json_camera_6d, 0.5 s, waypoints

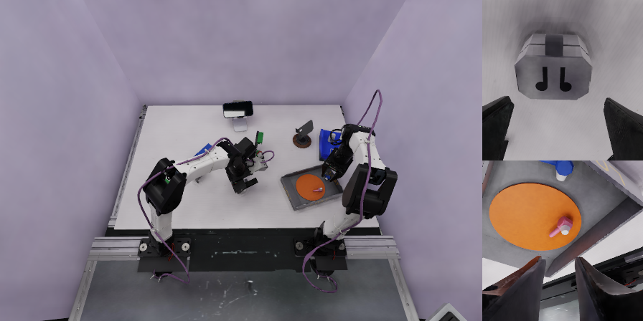R 366 64 949, -1 53 85, 78 54 -33, 29. L -20 94 974, 24 44 87, 37 78 -50, 85. Camera 951, 0 -52 -85
{"right": {"position": [0.366, 0.064, 0.949], "rotation": [0.632, -0.654, 0.416, 0.775, 0.537, -0.332], "gripper": 0.029}, "left": {"position": [-0.020, 0.094, 0.974], "rotation": [0.897, -0.442, -0.023, 0.372, 0.782, -0.500], "gripper": 0.085}}

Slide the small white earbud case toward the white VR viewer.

{"right": {"position": [0.366, 0.064, 0.949], "rotation": [0.634, -0.650, 0.419, 0.773, 0.539, -0.334], "gripper": 0.029}, "left": {"position": [-0.001, 0.082, 0.977], "rotation": [0.893, -0.440, -0.098, 0.342, 0.803, -0.489], "gripper": 0.087}}
